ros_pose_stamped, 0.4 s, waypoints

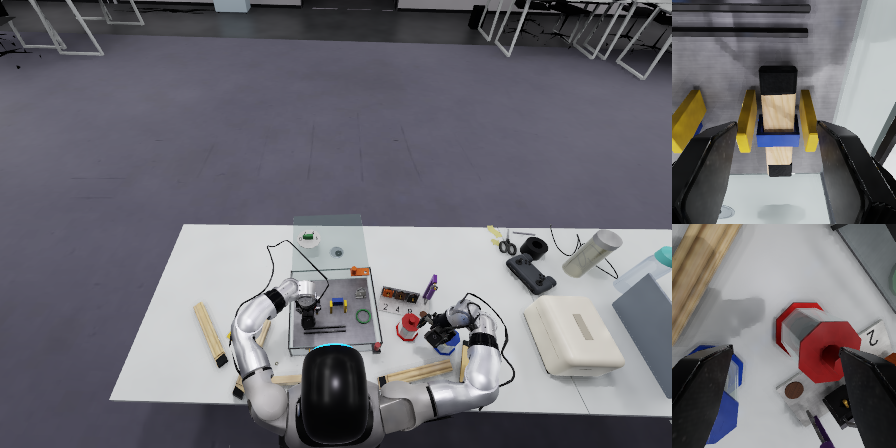R 211 -284 138, 4 31 -95, 69 68 25, 54. L 314 72 87, 12 1 -99, -4 100 0, 42. Camera -108 13 1027, 65 -3 -76, -3 -100 2
right_pose: {position: {x: 0.2108, y: -0.2835, z: 0.1379}, orientation: {x: -0.372, y: -0.914, z: -0.154, w: 0.041}}
right_gripper: {position: 0.0544}
left_pose: {position: {x: 0.3141, y: 0.0721, z: 0.0875}, orientation: {x: -0.022, y: 0.998, z: 0.003, w: 0.062}}
left_gripper: {position: 0.0418}

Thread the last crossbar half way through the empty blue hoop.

right_pose: {position: {x: 0.1495, y: -0.3950, z: 0.1043}, orientation: {x: -0.267, y: -0.954, z: -0.021, w: -0.136}}
right_gripper: {position: 0.0538}
left_pose: {position: {x: 0.3142, y: 0.0723, z: 0.0875}, orientation: {x: -0.022, y: 0.998, z: 0.004, w: 0.062}}
left_gripper: {position: 0.0421}
